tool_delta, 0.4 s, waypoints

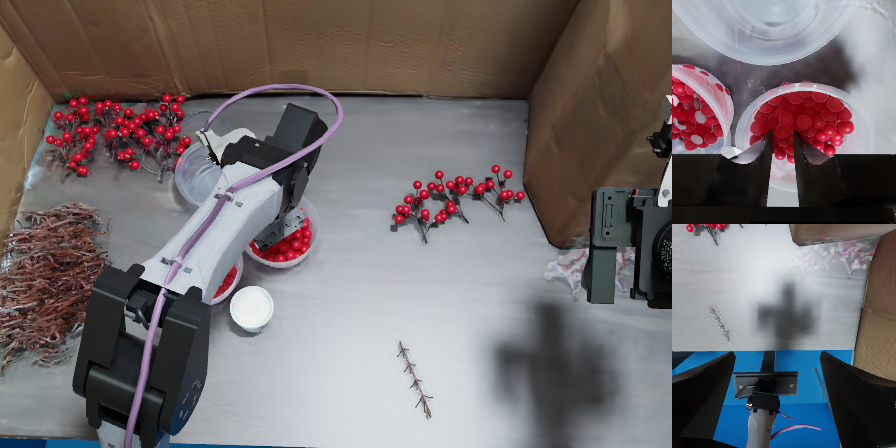R 299 575 202, 3 88 48, 100 -2 -3, 87. L -83 841 353, -24 94 25, 80 5 60, 20. Camera 883, 2 91 41, 100 -2 0

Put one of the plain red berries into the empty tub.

L489500500498493500501
